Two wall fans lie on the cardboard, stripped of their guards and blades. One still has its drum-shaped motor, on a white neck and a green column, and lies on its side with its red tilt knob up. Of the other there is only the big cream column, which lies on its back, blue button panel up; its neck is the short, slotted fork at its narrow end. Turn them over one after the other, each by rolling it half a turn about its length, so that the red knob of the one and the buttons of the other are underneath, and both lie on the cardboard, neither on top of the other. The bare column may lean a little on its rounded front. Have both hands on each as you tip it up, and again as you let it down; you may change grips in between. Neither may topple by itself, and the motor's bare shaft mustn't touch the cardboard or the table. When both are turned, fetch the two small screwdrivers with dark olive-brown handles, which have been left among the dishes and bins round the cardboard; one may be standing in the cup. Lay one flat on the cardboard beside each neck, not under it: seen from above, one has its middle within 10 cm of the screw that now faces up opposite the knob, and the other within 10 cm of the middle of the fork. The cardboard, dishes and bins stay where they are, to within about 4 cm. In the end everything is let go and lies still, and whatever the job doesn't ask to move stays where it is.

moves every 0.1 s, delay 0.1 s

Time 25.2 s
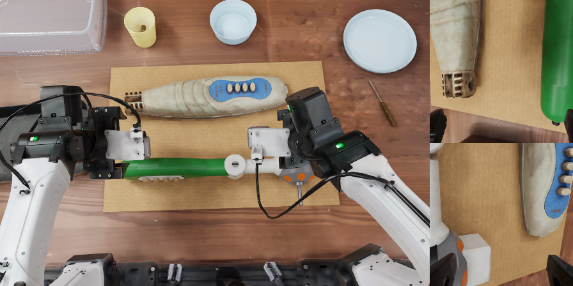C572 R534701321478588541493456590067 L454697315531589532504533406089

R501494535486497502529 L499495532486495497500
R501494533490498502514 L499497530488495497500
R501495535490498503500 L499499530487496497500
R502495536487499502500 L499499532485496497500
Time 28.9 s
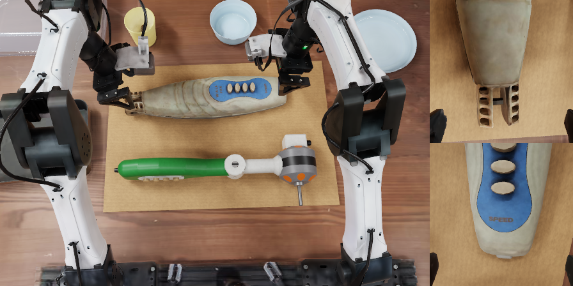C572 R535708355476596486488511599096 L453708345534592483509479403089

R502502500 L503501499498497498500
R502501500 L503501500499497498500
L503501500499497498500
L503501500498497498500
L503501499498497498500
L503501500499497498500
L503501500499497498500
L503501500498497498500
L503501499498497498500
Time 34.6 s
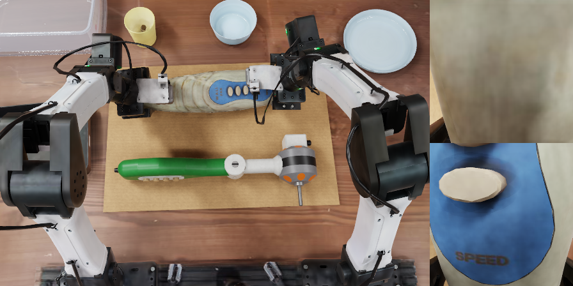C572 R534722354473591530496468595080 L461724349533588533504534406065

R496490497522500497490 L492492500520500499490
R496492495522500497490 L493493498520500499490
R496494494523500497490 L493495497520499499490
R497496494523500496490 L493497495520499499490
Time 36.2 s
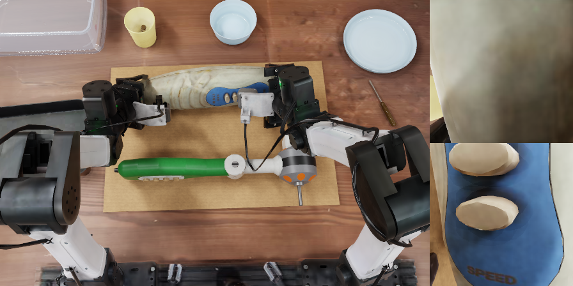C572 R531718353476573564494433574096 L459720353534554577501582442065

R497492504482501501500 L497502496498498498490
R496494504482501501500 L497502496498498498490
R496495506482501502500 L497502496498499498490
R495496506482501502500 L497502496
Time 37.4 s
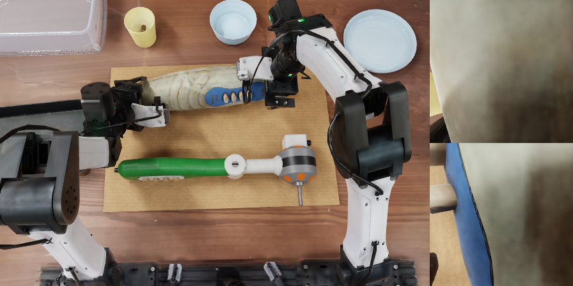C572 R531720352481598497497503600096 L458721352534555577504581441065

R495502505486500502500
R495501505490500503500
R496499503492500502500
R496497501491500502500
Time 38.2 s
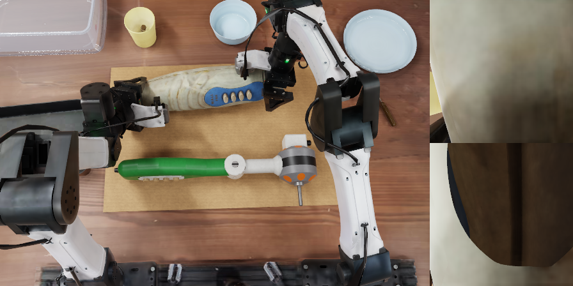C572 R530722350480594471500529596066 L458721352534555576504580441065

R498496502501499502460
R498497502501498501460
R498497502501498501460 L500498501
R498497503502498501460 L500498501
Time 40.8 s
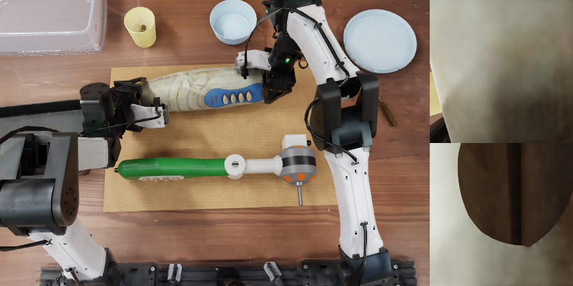C572 R530722349479593470500531595047 L458721351534555576503581441065

R499496503502498500490
R500496502502498500490
R499496504503498500490
R499496503503498500490
R499496503503498500490 L502495500500500500516
R500496502502498500490 L504490500500500500516
R500496502502498500490 L503492501495500499525
R499496501502499500460 L504495503492502500513
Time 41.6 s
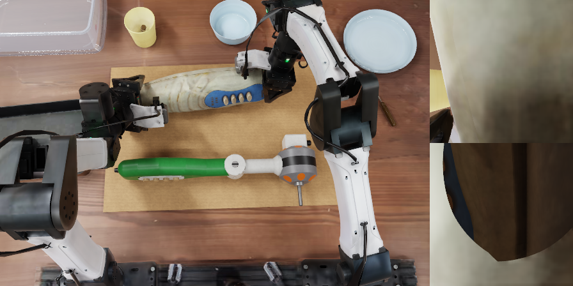C572 R530723350479593471499530595044 L458720350533558574506577437086

R499496501501499500460 L504496508488503500510
R499495500501500500460 L504496509485503501505
R499495501 L504497506483504500500
R499495500 L504496505484504500500
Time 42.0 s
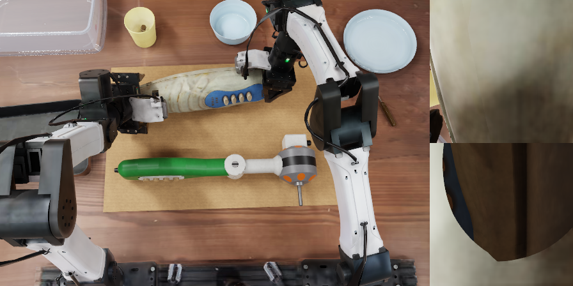C572 R530723350479593471498529596044 L458722348533576555507557418096

R499495500 L505495507484504500500
R499495500 L505498508482505499500
R499495500 L505504508481505499500
R499495500 L505508507480505499500
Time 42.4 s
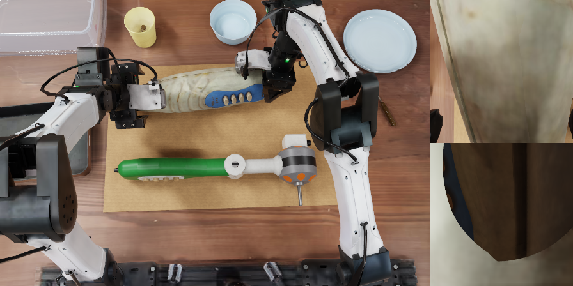C572 R530723350479593471498529596044 L458719348534586537507537407096

R499495500 L505509506480505498500
R499495500 L505509507480505498500
R499496500 L505511507480505498500
R499496500 L505512507480505497500
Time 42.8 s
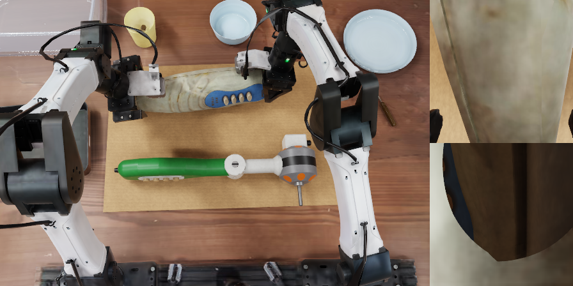C572 R530723350479593471498529596044 L458719347535593512506510401096

R499495500 L505515505480505497500
R499495500 L505517504480505496500
R499495500 L505517502482505496500
R499496500 L505516501484504496500
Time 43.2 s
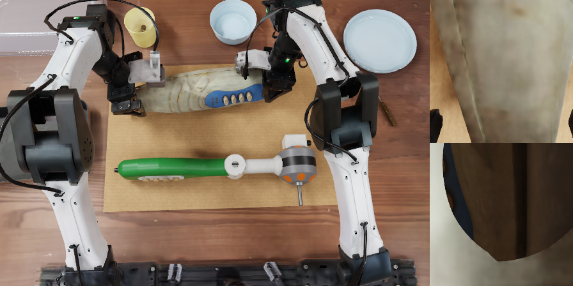C572 R530723350479593471498529596044 L458720346535592484506481402096

R499496500 L505513499489504496500
R499495500 L505512499492504496500
R499495500 L505512499495504496460
R499496500 L505513502498504496460
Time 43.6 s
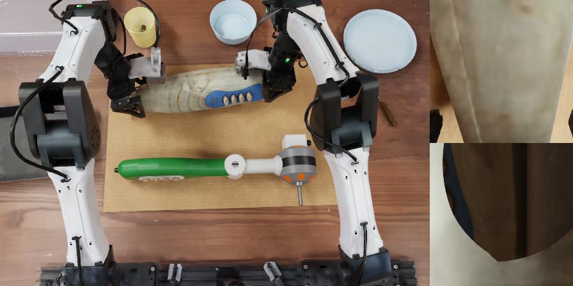C572 R530723350479593471498529596044 L458720345535590476505472404065

R499496500 L505514501499504496460
R499496500 L505514502499504496460
R499495500 L505514504500503496460
R499495499 L505514504500503496460
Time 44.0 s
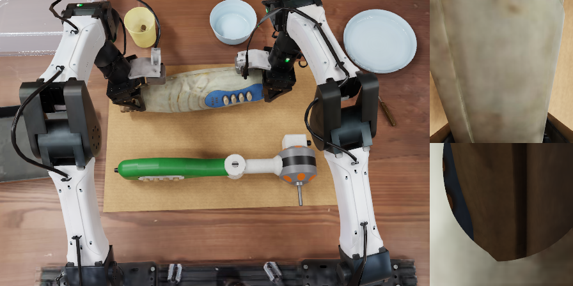C572 R530723350479593471498529596044 L458719344535590474505471404050

R499495499 L505514504500503496460
R499495499 L505514504500503496490
R499495499 L505514504500503496490
R499495499 L505514504500503496490
R499495499 L505514504500503496490
R499495499 L505513504500502497490
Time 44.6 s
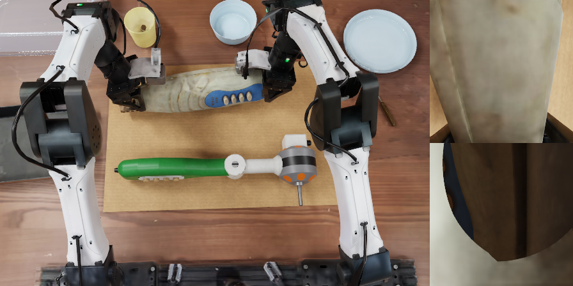C572 R530723350479593471498529596044 L458720344535590473503470405049

R499495499 L505513504500501497490
R499495499 L505513504500501497490
R499495500 L505513504500501497490
R500495500 L505514503500501497490
R500496500 L505513503500501497490
R500496500 L505513503500501497490
R500496500 L505513503500501497490
R500495500 L505513503500501497490
R499495500 L505513503500501497490
R499495500 L505513503500501497490
R500496500 L505513503500501497490
R500496500 L505514503500501497490
R500496500 L505513503500501497490
R500495500 L505513503500501497490
R500496500 L505513503500501497490
R499496500 L505513503500501497490
R499495500 L505513503500501497490
R500495500 L505513503500501497490
R500495500 L505513503500501497490
R500496500 L505513503500501497490
R500497499502499500490 L503506502502500497490
R501499499504498500490 L500499500504498497490
R502498499507498500490 L500499500508498497490
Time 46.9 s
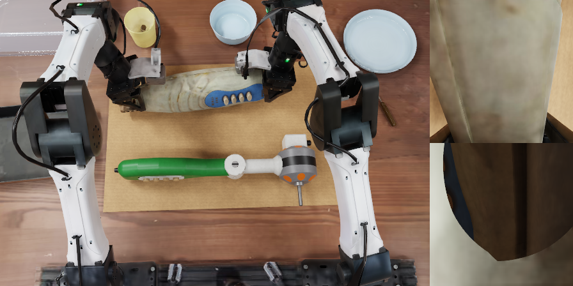C572 R530723350479594473498527596044 L458720344536590475503473404049

R502497500510497500490 L502499501510498497490
R501495502513497500490 L502497503513499498490
R501494502514497500490 L502495503514499498490
R501493503515497500490 L502494503516498498490
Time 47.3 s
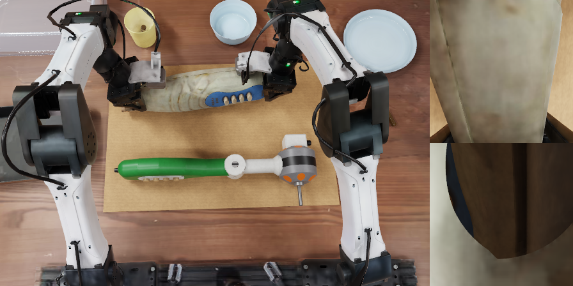C572 R530723352479597486498514599044 L458721345535593488503486401049

R501491503516497500490 L501491502516498498490
R501491504517498500490 L501491504517499499490
R501492504518498501490 L501491504518499499490
R501492505519498501490 L500491505519499499490
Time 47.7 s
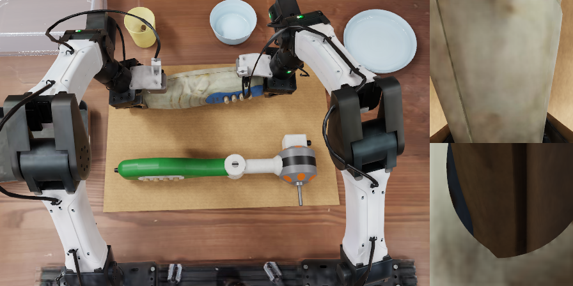C572 R531723356478597509498490599044 L458722348535593510503509400049

R501492505519497501490 L500491505520499499490
R501492506520498500490 L500491506520499499490
R501493506520498501490 L500491506521499499490
R501494506521498501490 L500491506521500500490
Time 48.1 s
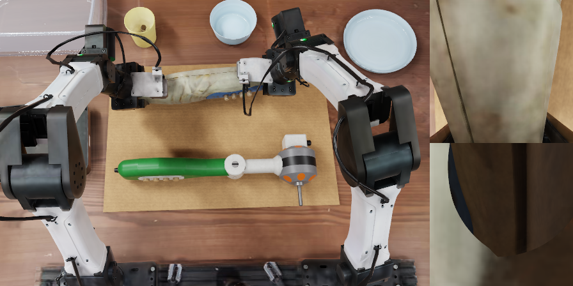C572 R531724360476592530498469595044 L458723352534589530503531405049

R501496506521498501490 L500492505521500500490
R501497504521498501490 L501493505521500500490
R501499503520498500490 L501494503521500500490
R501500501519499500490 L501496501520500500490
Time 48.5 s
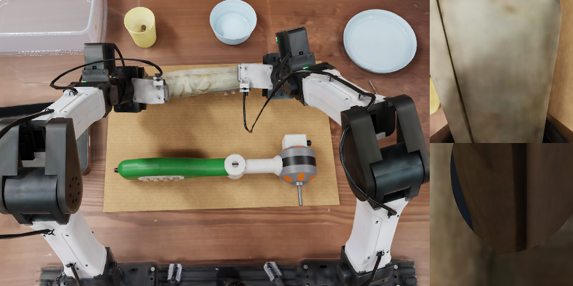C572 R530723365473578557499441580044 L458723357532577556502559419049

R501502499519499500490 L501497500519501501490
R502502497519500500490 L501498498519501501490
R502502495519500500490 L501499497519501501490
R502502495516500499490 L501500496517500501490
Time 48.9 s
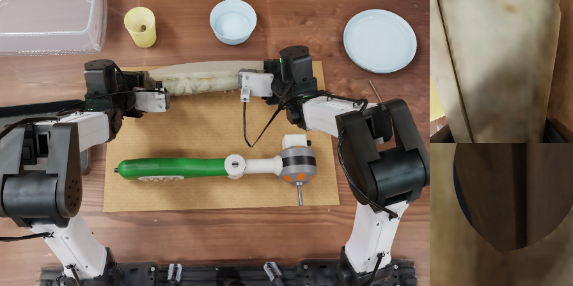C572 R530722367471561574501423564044 L458722358531562572500576435049

R502505495513500499490 L501502495513501500490
R501509494508500499490 L500505494508500500490
R501510494505500499490 L500505494506500500490
R501508496502500498490 L500503496503500500490
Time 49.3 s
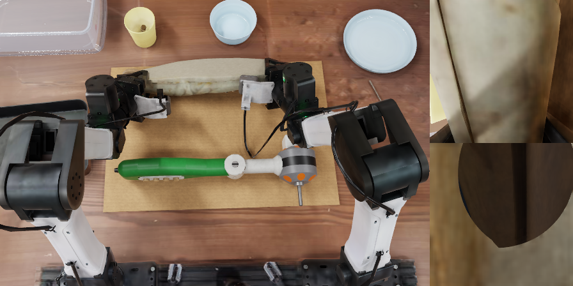C572 R530721366471549582502415552044 L458722358530551581499585447049

R500507497 L500502497
R500506497 L500500497
R500505497 L500500497
R500501496500500498519 L502495505501500500518
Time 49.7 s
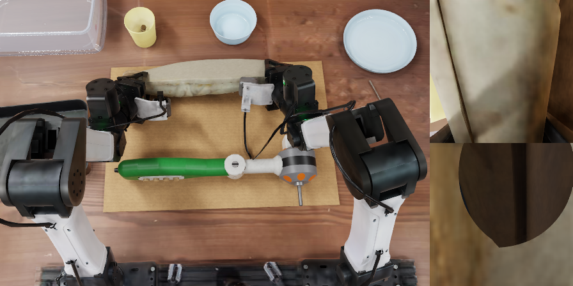C572 R530721366471549582501414552044 L458722358530550581499585448049

R498496495500500498519 L504489512501500500518
R499497495495500498528 L503490512496500500527
R499495497492501499512 L502492509492500499513
R499494502487501500518 L502493506487500499518
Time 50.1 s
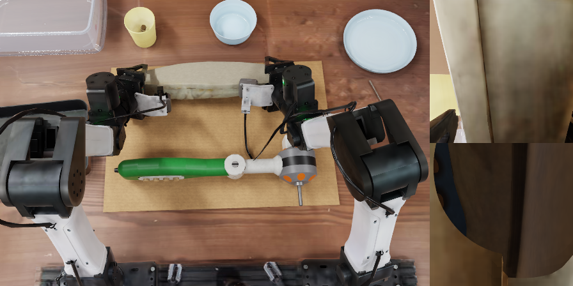C572 R531722365472554579498417556073 L458722361531555578499582443077

R499497505482501501513 L502495503483499499513
R500498504480501502514 L502498500481499499510
R501501502479501503508 L502501498480499500505
R503501500479501503507 L502502498480500500505
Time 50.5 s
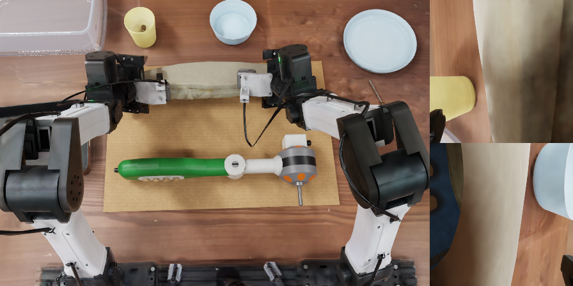C572 R530722366473572564496433574092 L458722361531572562501565424093

R503502501479501503500 L501502500480500500500
R502502503480501503500 L501503503481499500500
R502506502480501503500 L501504502481499500500
R502508502480502502500 L501504501481499500500
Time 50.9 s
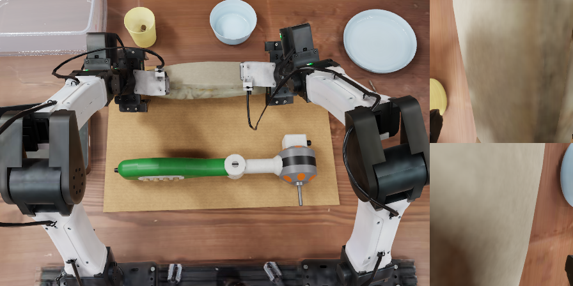C572 R532722364473586543495455589095 L458723359531586541502542409095

R501508503479502502500 L501504501481500500500
R500507505479502502500 L501503503481500500500
R500507505480502502500 L501503504481500499500
R500509505480502502500 L501504505481499499500
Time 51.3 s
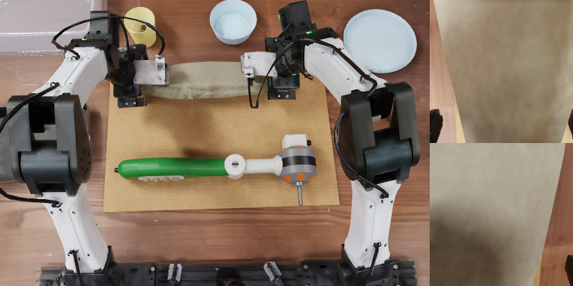C572 R532723363474595519495479598095 L458724358531594516502517401095

R499510503480501502500 L501505504480499499500
R499511501480501502500 L501507502480499499500
R499511499480501502500 L501509501481500499500
R499510499484501502500 L501508500485500499500
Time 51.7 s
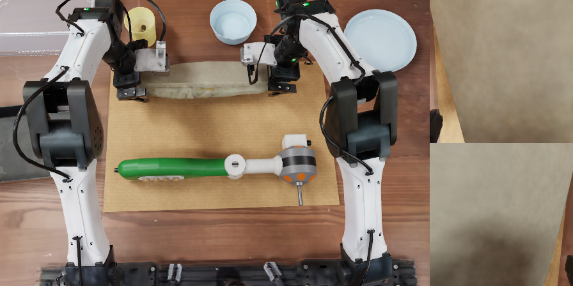C572 R532724362475597494496506600095 L458725358531595492503490401095

R499511500488501502500 L501506500488500498500
R500509500491501501500 L502503498492500498500
R500507501494500501500 L502503497495500498500
R500507499496500501496 L502502497497500498500
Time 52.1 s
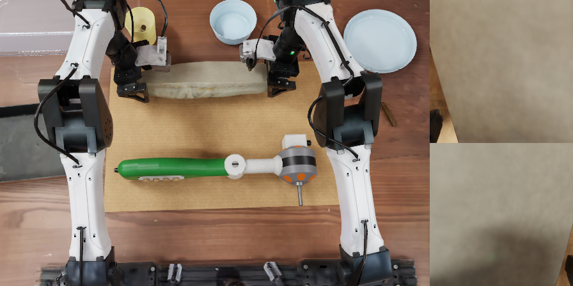C572 R532725361475595483497517599095 L458726357531593482503480402095

R501507496 L502502497
R502507495498501501460 L502503498498500498460
R502507495497501501460 L502503498498500498460
R502501497499501500460 L502503498498500498460
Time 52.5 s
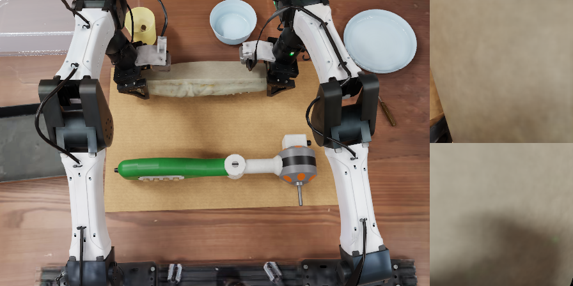C572 R532727361474595481497518598080 L458725356531593480503478402064

R502501498499500500460 L502504500500500498460
R502501498499500500460 L502504500500500498460
R501501498 L502504499499500498460
L502504499
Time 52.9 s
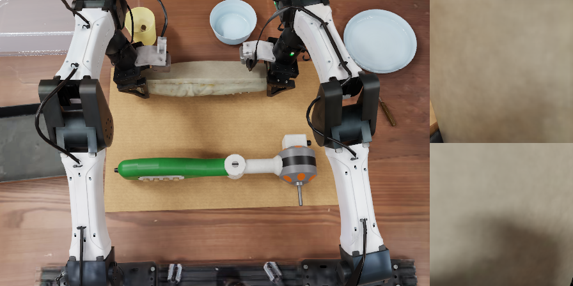C572 R532727361474595481497518598080 L458725356531593480503478402064

R502501498 L502504499
R502501498 L502504499
R502501498 L502504499
R502501498 L502504499
R502501498 L502504499
R502501498 L502504499
R502501498 L502504499
R502501498 L502504499
R501501498 L503504499
R502501498 L503504499
R502501498 L503504499
R502501498 L503504499
R502501498 L502504499
R502501498 L502504499
R502501498 L503503499
R502501498 L503503499
R502501498 L502503499
R502501498 L502504499
R502501498 L503503499
R502501498 L503503499
R502501498 L502503499
R502501498 L502503499
R502501498 L502504499
R502501498 L502503499
R501499499500500500490 L501500500500500499490
R501498499502500500490 L500497501502500499490
R503497499504500500490 L502497501504500498490
R504495499506500499490 L503496499506500498490
R507495499508499499490 L505493498508499500490
R510495498508499498490 L507492497508499500490
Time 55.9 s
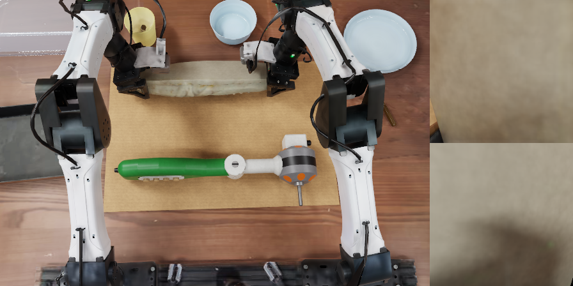C572 R532726361473596489498511599080 L459727357534593486502485401064

R514495496509499498490 L511491496509499500490
R517495495509499498490 L514491495509499501490
R522496493509499497490 L518490493509499501490
R525497492509499497490 L521490492509499501490
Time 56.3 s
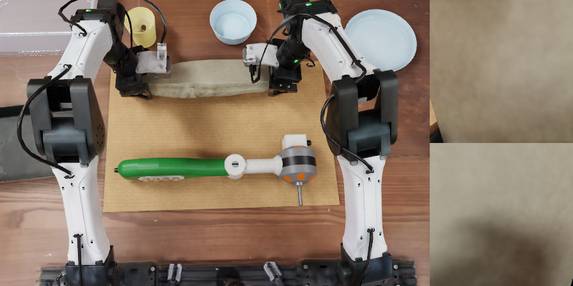C572 R534725361472596499498500600080 L461727357535594497502496400064

R527498490509499497490 L523490490509499502490
R528498489509499496490 L524491488509499502490
R528499488509499497490 L524491487510498502490
R527500488510499497490 L523491486510498502490
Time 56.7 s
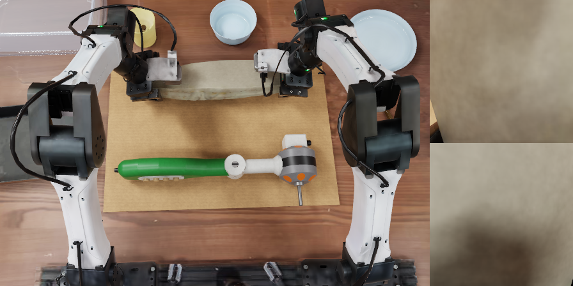C572 R542724360472595514498485599080 L468728356536593511502511401064

R526501488511499497490 L521491487511499503490
R524502488512500497490 L520491487512499503490
R519503490511500497490 L514491488512498503490
R514504491510500497490 L509492489510498504490
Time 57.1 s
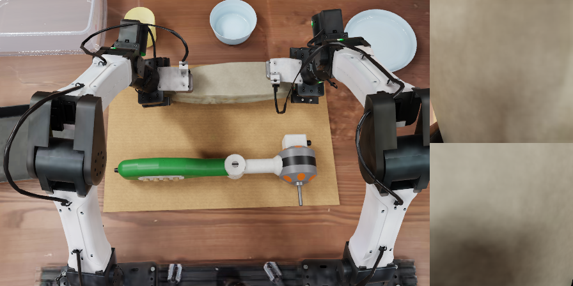C572 R546724358472592528498471596080 L473728355536590525502525403064

R510503492507500497490 L506492490508498503490
R509503493506500497490 L505493491506499503490
R509502493503500497490 L504494491503499502490
R509502493500501496490 L504494492
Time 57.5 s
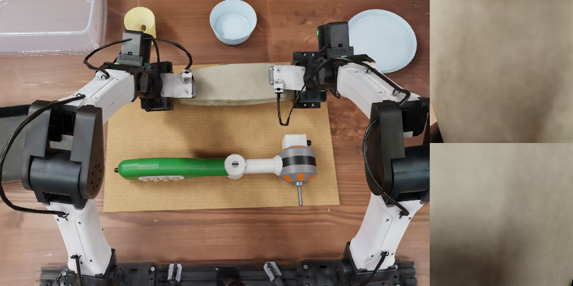C572 R547724358470589536498462593080 L474727355534588533502534406064

R509501495499501496517 L505493495500499501531
R509499497499501496517 L506491497500499501531
R511488494499501496515 L504482494499499501524
R512476492500501497500 L499476488
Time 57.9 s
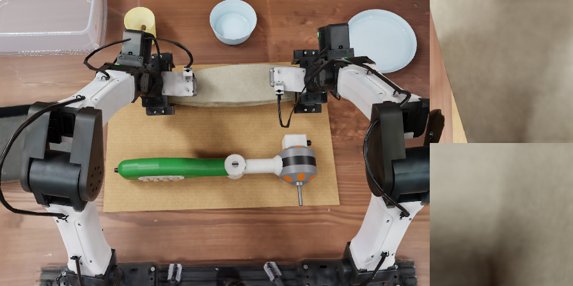C572 R548725356472590533497465594096 L474726355534588533503535406093

R516457492502501498500 L494461488
R518444492505501498500 L490445491504499502500
R526442493505503499500 L484431501508500501500
R532445493504504499500 L480426507509500501500
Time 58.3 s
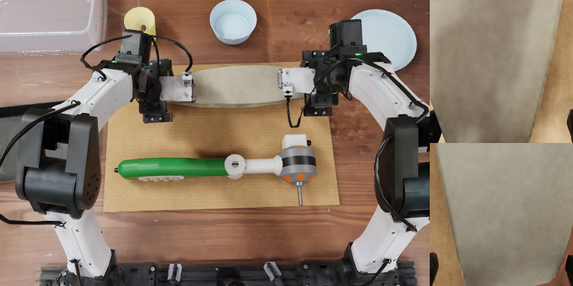C572 R554711350474591531498467594096 L472717348533591525503526403093

R533461495501511499500 L477438514510500499500
R528473496499516500500 L479450515511501497500
R525484496496520500500 L481461513510502495500
R528487496494524500500 L483464513510503494500
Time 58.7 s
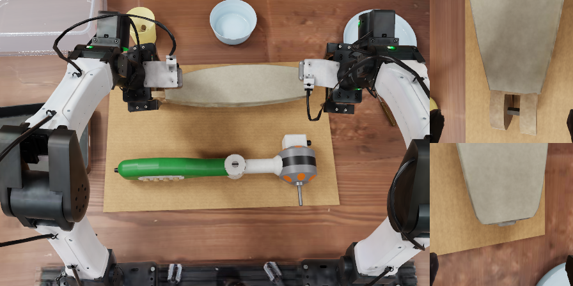C572 R562705347477592531508470595096 L466708351536589529505529404093

R532488498494526499500 L483464515510504493500
R533488498494527499500 L483466516510504492500
R533491498494528498500 L484471516510504492500
R532494497493528498500 L484477515508504492500
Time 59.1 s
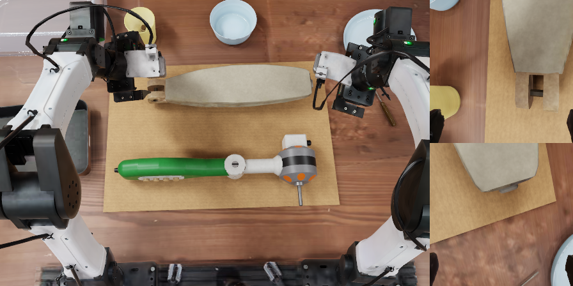C572 R570703345484595528531478593096 L460701356544582535507536407093

R533497497492528498460 L485483515507505492500
R533500497492528498460 L485486516506505492500
R533505497491528498471 L485487516506504492500
R533508495490528499489 L485485516507504492500
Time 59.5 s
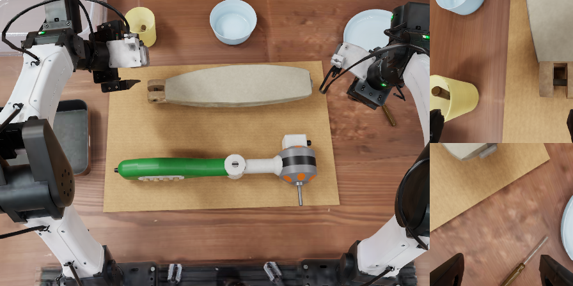C572 R579702344491597523554485583051 L455699362553576538509539408093

R533508496490528499495 L485485516507504492460
R533507496490528498500 L485485516506504492460
R532508496490527498500 L485486517506504492474
R532509495490527498500 L485487518507504491492
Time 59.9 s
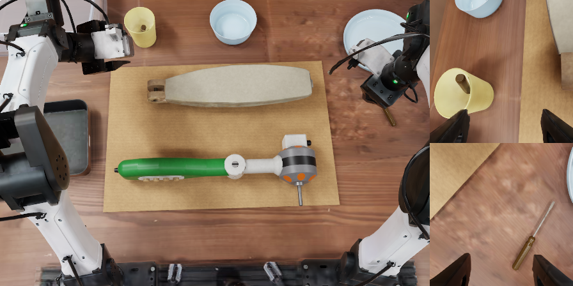C572 R588703342495599515573493568046 L449697367560569539512541410050

R532510495490528498500 L486487518507504491500
R532511495490528498500 L486488518507504491500
R529514495490527498500 L492491518507503492500
R525516495491524498500 L497493517507503493500
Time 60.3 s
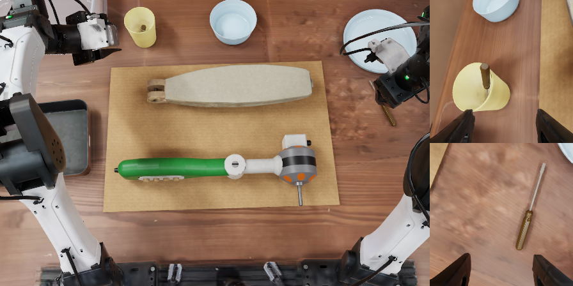C572 R597707340497600505589500545046 L445697374569560541514544412047

R519514496493520497500 L500493513505503494500
R513513497495514497500 L502493511504502497500
R510512498496509498500 L504494508504501499500
R509513499497506498500 L504495506503500500500
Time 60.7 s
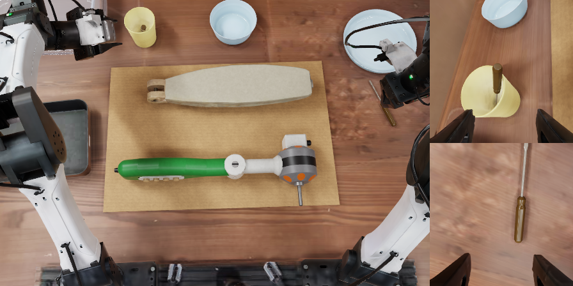C572 R599710339498600501594502534046 L445697378572556542515547413047

R508515498497505498500 L504497505
R507515498497504498500 L506500503
R506516496496504498500 L508502503
R505518494496504499500 L510503502
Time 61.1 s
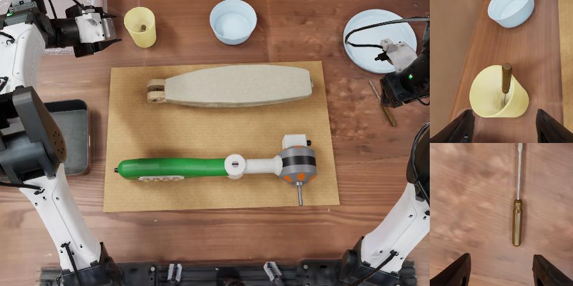C572 R600711340498600502594501533046 L445697379571555544515549414047

R505516493496504499500 L508502501
R505514492495503499500 L506502500
R505512492495503499500 L504501499
R505512493495503499500 L503500499
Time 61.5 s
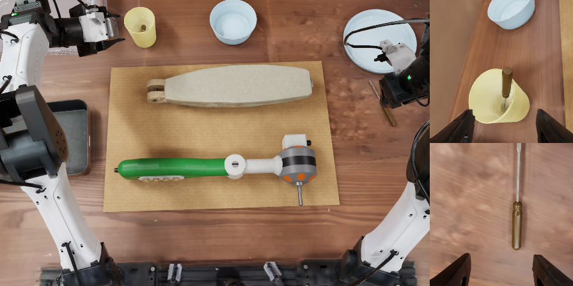C572 R600712340498600502595501532046 L446698380572554543515548414047

R505511493496503499500 L503500499
R505510493496503499500 L503500499
R505510493496503499500 L503500499
R505510493496502498500 L503500499
R505510493496502498500 L503500499
R504510493496502498500 L503500499
R504510493496502499500 L503500499
R504510493496502499500 L503500499
R504509494496502499500 L503500499
R504509494496502499500 L502500499
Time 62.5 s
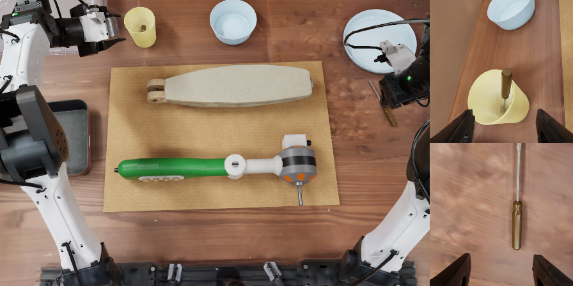C572 R600713340498600502595501532046 L447698380572554543515548414047

R504510494496502498500
R505509493496502498500
R504510493496502499500
R504510494496502499500
R504510494496502499500
